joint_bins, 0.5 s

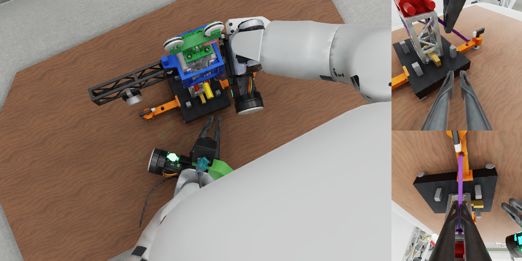R joints -82 -25 109 30 -111 -23 -35, 329 -92 82, 13 24 -96, -97 25 -6, 3. L joints -32 8 -73 30 -37 16 -15, 267 -47 62, 72 -64 -26, -67 -75 0, 9. Camera 151 45 817, 15 -8 -99, -45 -89 0

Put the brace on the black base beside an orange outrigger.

131 131 128 134 126 127 131 0 128 128 128 128 128 128 128 56
